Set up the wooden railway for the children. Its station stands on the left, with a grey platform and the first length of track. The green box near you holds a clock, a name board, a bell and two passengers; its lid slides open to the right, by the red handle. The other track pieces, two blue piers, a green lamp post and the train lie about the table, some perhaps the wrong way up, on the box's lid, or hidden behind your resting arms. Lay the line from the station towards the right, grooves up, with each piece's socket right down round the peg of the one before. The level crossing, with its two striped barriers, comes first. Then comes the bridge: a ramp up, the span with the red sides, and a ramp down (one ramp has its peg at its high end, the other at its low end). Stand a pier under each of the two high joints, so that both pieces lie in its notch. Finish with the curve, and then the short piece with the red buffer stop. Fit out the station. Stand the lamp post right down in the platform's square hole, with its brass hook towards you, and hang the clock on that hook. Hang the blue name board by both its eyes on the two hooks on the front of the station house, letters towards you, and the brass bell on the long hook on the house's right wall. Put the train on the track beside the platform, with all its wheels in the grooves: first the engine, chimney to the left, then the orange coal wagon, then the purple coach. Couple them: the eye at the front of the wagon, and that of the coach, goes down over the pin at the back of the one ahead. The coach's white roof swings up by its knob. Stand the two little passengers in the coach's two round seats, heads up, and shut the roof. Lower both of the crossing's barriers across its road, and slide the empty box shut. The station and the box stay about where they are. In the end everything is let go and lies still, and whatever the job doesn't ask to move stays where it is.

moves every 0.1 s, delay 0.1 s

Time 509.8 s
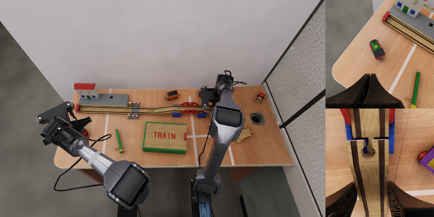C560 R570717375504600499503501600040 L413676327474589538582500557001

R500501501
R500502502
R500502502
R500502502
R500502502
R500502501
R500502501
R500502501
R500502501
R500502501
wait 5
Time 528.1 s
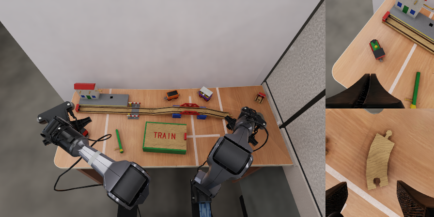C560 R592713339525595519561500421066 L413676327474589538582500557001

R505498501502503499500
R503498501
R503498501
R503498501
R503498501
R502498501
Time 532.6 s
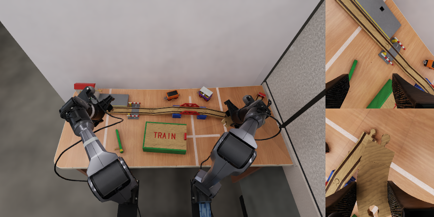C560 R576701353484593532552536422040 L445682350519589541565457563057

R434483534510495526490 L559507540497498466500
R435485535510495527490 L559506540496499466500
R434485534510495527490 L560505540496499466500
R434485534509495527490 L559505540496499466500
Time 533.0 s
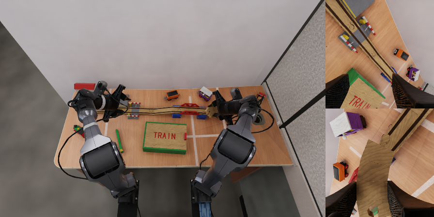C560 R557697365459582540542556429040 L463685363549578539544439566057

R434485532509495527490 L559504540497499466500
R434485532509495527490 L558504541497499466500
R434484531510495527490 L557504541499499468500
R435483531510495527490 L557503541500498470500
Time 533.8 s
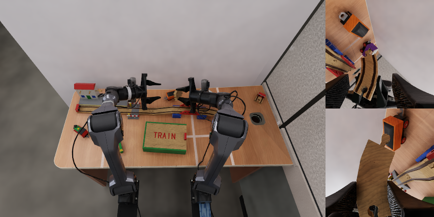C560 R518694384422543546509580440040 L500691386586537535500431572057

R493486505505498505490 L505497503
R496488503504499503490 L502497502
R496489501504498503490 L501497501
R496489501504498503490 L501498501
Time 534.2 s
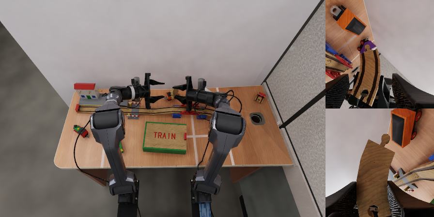C560 R516693386420539546506581442040 L502692388587534534500430572057

R497491501503499502490 L501498501
R498494501
R499497500
R499498500
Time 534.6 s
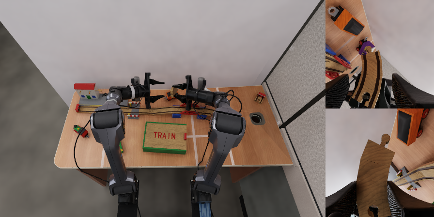C560 R515691386419537546505583444040 L502691388587534535499430571057

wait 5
L517505504500503498500
L533510509500506496500
L539511510500506496500
L536510508500505497500
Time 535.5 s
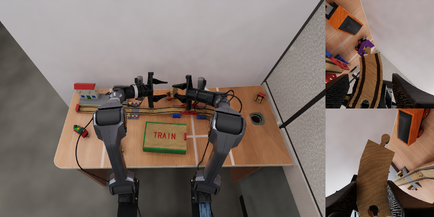C560 R515691386419536547505583444040 L508693390589532532500430571057

L521505505
L509502504
L502501503
L500501503
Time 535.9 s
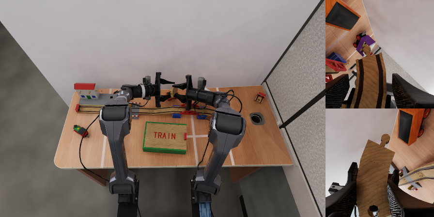C560 R515691386419536547505583444040 L515695391591529528501430571057

L501502502
L501502502
L500502501
L500502502
L499502502500499501470
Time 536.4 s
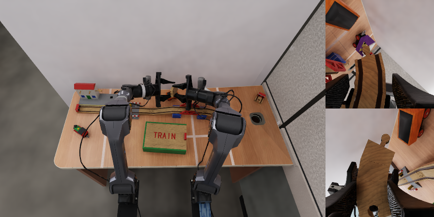C560 R515691386419536547505583444040 L515695392591529528501429571057

L500501501500499501470
L500501500500500500482
L500501500500500500488
L500501500500500500488
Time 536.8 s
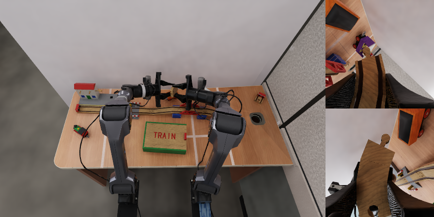C560 R515690386419536547505583444040 L515695392591530529501429571039

L500500500500500500488
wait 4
R501500500500500500516
R500500500500500500516
R500500500500499500511
hold
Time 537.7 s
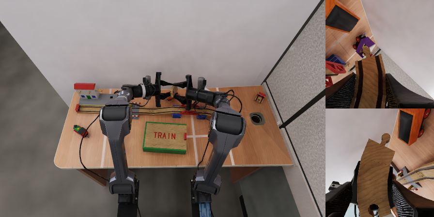C560 R515690386419536547505583444054 L515695392591530529501429571039

hold
hold
R511496492499501499500
R523492486499503498500
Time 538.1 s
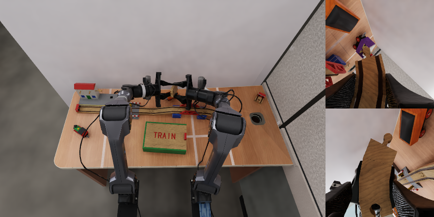C560 R515690386419536547505583445054 L515695392591530529501429571039

R533488480499504497500
R536488478499504497500
R524494483498503498500
R512499490
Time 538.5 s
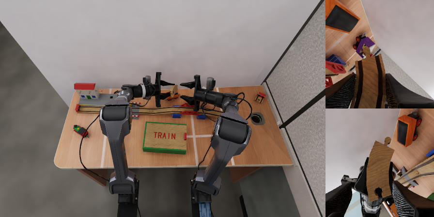C560 R525685382422538551505584446054 L515695392591530529501429571039

R503503494
R500504496
R501504496
R501503497
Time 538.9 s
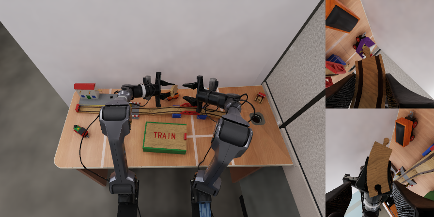C560 R526684381423538551505583445054 L515695392591530529501429571039

R501503497
R501501498
hold
hold
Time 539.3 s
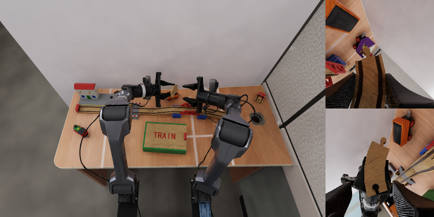C560 R527685380423539550505583444054 L515695392591530529501429571039

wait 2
R514499489500499491500 L508500491509506503490
R529497477499499483500 L516501482518513506490
R544496466498500474500 L525501472527519509490
R552496460498501469500 L530501465532523511490
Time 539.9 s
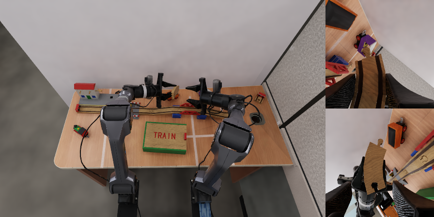C560 R532684375428548550515581444054 L518696390592530526508422562039

R555495458498502466500 L532499462534526512490
R557495458498502464500 L532498461535527511490
R557494458498502464500 L531499461535528511490
R559493459499502464500 L530500461535528510490
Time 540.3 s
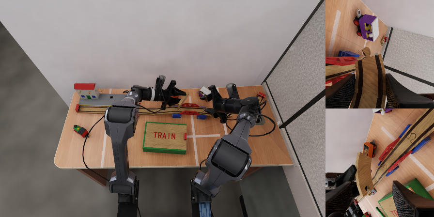C560 R550682361451572550542569442054 L528696379593534512531408525039

R559492459498500464500 L530501462535528511490
R560491459497499464500 L529501463535527511490
R560491459496497466500 L529502465536526512490
R560490458495496467500 L528504467537525512490
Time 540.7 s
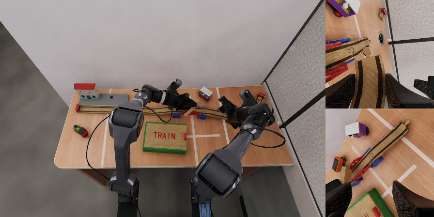C560 R568680346482586547564546439054 L539696366591542495540411479039

R560489459494495470500 L526507471537524512490
R560489459494494471500 L524510473537524512490
R557488462495495471500 L521517477537524512490
R553489466496496471500 L518522480537524512490
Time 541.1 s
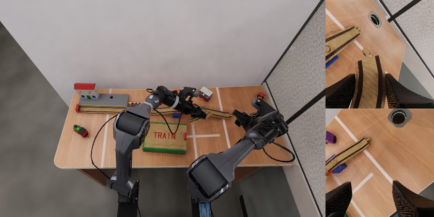C560 R586678331507591540577520440054 L549697355583555488535432435039

R537490480499498479500 L514529485537523511490
R522494492500499488500 L512534488537523511490
R510497500501499494500 L510538492538523511490
R507498502501499496500 L509541494538524511490
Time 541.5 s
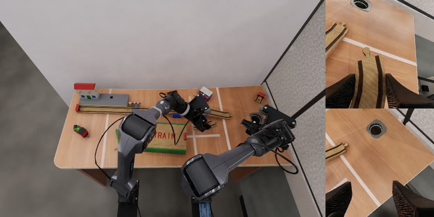C560 R596676324523590538581504442054 L555706347573568489517467407039

R507498502501500497500 L507542495529518509490
R507498502501500497500 L506542496521512507490
R505498502 L502529499512505505490
R503499502 L500516503506501503490
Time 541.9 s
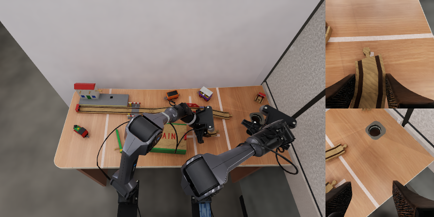C560 R597676324525589538581502442054 L558718344565575495497496400039

R502499501 L499506505503498501490
L498504506502498501490
L498504505502498501490
L498504505502498501490
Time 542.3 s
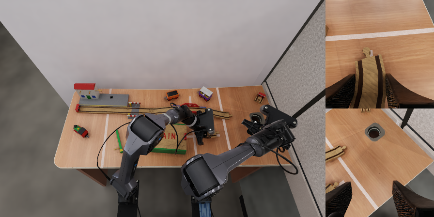C560 R597675324526588539581502442054 L558719344565576496496499400039

L498504504
L499503502
L499502501
hold
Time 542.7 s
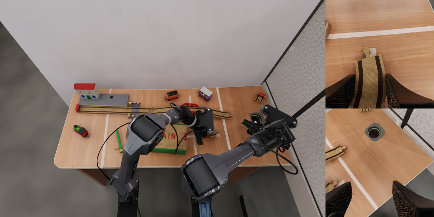C560 R597675324526588539581502442054 L558720345564577498497500400039

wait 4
L500503500
L500506500
L500507500
L499508500
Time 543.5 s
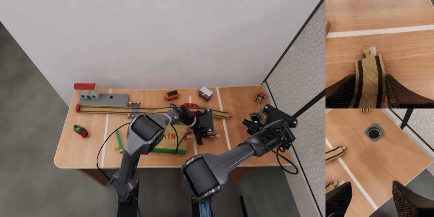C560 R597675324526588539581502442054 L558722345564577498497500400039

L499508500
L499507500
L500504501
hold
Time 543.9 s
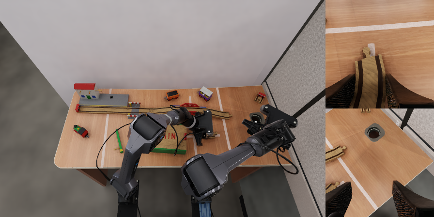C560 R597675324526588539581502442054 L557724344564577498497500400039

hold
hold
L500500501500500499515
L500500501500500499515
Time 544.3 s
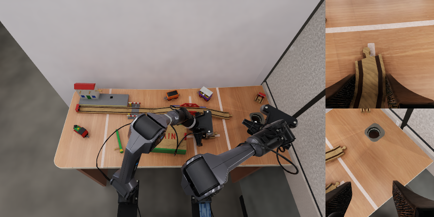C560 R597675324526588539581502442054 L557724344564577498497500400041

L500500500500500500511
hold
hold
hold
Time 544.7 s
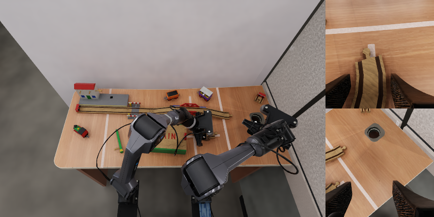C560 R597675324526588539581502442054 L558724344565576498497501400053

hold
L490490500
L481480501
L474470500
L472463499
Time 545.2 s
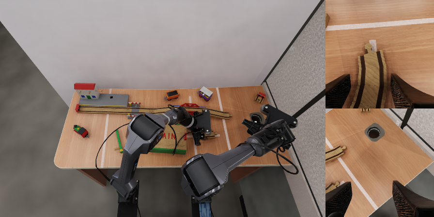C560 R597675324526588539581502442054 L554722345564577499497501400053

L481472496
L490484495
L497493495
L499496495
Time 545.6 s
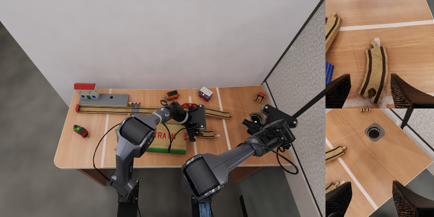C560 R597675324526588539581502442054 L548715346564577500498502400053

L500496495
L500496495
L501496496
L501497498
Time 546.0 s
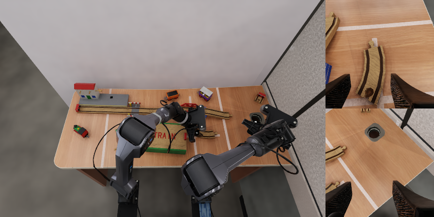C560 R597675324526588539581502442054 L548714345564577499497501400053

hold
hold
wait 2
R490507504495490498500 L483493500499491501500
R480513508490481496500 L466487500498483501500
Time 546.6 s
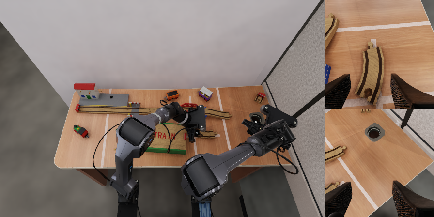C560 R597675324526588539582501443054 L548713344564577498497500400053

R470521512485471494500 L449482501497474502500
R465525512482466493500 L440481504498468503500
R463526512481463492500 L435480505498466503500
R463526512481463492500 L433481505498466503500
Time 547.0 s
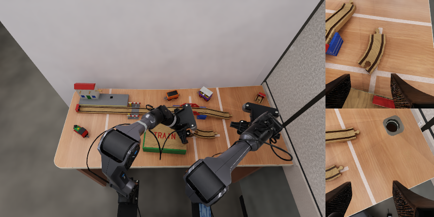C560 R588681329519593532595490472054 L532707342562578511523495403053

R464527512481463492500 L432482505498466504500
R464528512481463492500 L432483504498465504500
R464528511481463492500 L432483503497466504500
R464527511480463492500 L432483501497466503500
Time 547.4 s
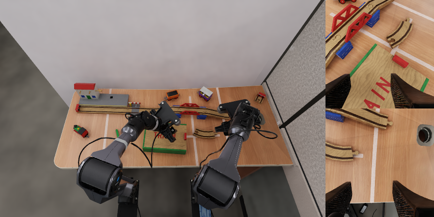C560 R575689334516597520596480518054 L509699343550581532559495419053

R465527511480463491500 L432483499496467503500
R465527510480463491500 L432483498496467503500
R465527510480463491500 L432483498496468503500
R465527510480463492500 L432482498496468503500
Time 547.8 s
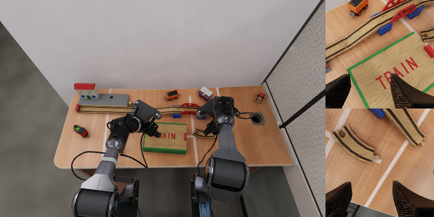C560 R563697340519598507577480561054 L487694343533584544585495447053

R466526511480463492500 L432479500497468503500
R466523513481463492500 L432478500497468503500
R473525511484467492500 L432478500497468503500
R480527509487472493500 L432478499498468503500
